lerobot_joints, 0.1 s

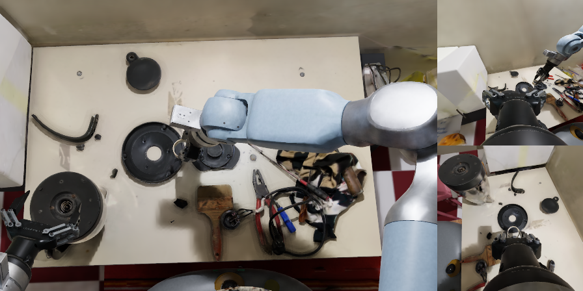R joints 23 77 -92 81 77 -34 -6, 450 94 99, 6 34 -94, 98 -20 -1, 43. L joints 107 -78 -73 -136 -16 34 41, 307 331 291, 80 -21 -57, -27 -96 -1, 104. Camera 107 19 1343, 27 -1 -96, -4 -100 0
{"right_j1.pos": 23.3, "right_j2.pos": 77.0, "right_j3.pos": -91.6, "right_j4.pos": 81.0, "right_j5.pos": 77.2, "right_j6.pos": -34.5, "right_j7.pos": -6.0, "right_grip.pos": 41, "left_j1.pos": 106.9, "left_j2.pos": -78.1, "left_j3.pos": -73.1, "left_j4.pos": -136.3, "left_j5.pos": -16.2, "left_j6.pos": 34.4, "left_j7.pos": 41.2, "left_grip.pos": 100}

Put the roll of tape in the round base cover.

{"right_j1.pos": 22.3, "right_j2.pos": 82.8, "right_j3.pos": -92.9, "right_j4.pos": 72.8, "right_j5.pos": 75.1, "right_j6.pos": -32.8, "right_j7.pos": -11.0, "right_grip.pos": 28, "left_j1.pos": 106.9, "left_j2.pos": -78.1, "left_j3.pos": -73.1, "left_j4.pos": -136.3, "left_j5.pos": -16.2, "left_j6.pos": 34.4, "left_j7.pos": 41.2, "left_grip.pos": 100}
